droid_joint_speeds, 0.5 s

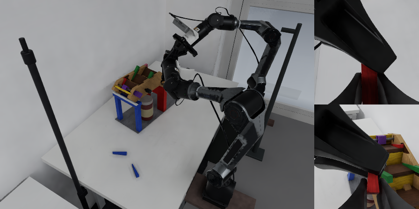R joints 31 88 -89 34 43 -53, 340 9 346, 48 71 -51, 87 -44 20, 9. L joints -19 81 -55 60 -45 50, 349 35 360, 56 -82 8, 29 11 -95, 13. Camera -27 787 775, 38 -68 -63, -87 -49 0

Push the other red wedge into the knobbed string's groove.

[0.00, 0.00, 0.00, 0.00, 0.00, 0.00, 1.00, 0.05, -0.05, 0.06, 0.03, -0.05, -0.02, 0.72]
